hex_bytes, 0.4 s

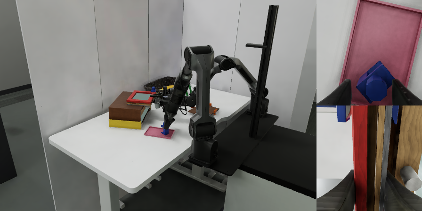R -31 513 1327, -98 0 18, 0 100 0, 26. L 41 580 1149, -31 95 3, 7 -1 100, 39. Camera 636, 0 38 92, 100 -1 0

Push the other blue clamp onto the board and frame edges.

800800800800800800FFF8078128077FB81C81F99E
